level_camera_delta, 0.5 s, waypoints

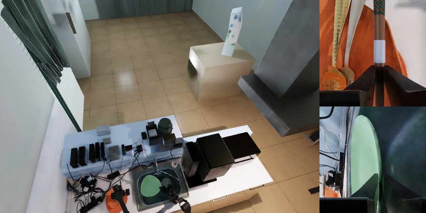R 5 2069 574, -79 30 54, 33 94 -3, 3. L -408 1969 492, -9 93 34, 97 1 24, 8. Camera 2064, 0 75 66, 100 0 0

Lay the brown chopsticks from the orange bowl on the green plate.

R500500500500500500497 L504480500503499501492
